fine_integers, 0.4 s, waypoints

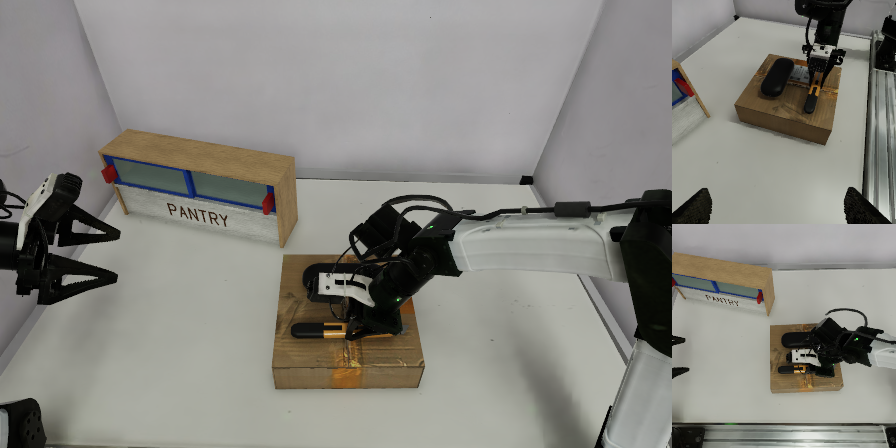R 213 -47 89, -4 49 -87, -100 -3 3, 25. L 190 284 274, 31 -85 -43, -94 -34 1, 82. Camera -183 -18 678, 74 0 -67, 2 -100 2
21309,-4653,8869,-19643,19246,5467,2502,19021,28367,27414,18319,-12718,11522,8222

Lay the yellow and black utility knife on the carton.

21934,-4198,8993,-19519,19013,5348,720,19019,28365,27415,18318,-12691,11540,8234
